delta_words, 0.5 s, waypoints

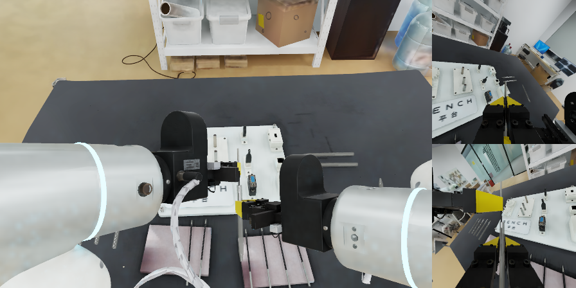R 41 453 253, -65 59 48, 76 49 43, 8. L 27 410 300, 64 58 51, 77 -49 -40, 2. Camera 592, -1 75 66, 100 1 0

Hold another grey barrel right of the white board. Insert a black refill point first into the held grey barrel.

R close 8 L right 1 down 7 near 6 tipnear 1 close 2
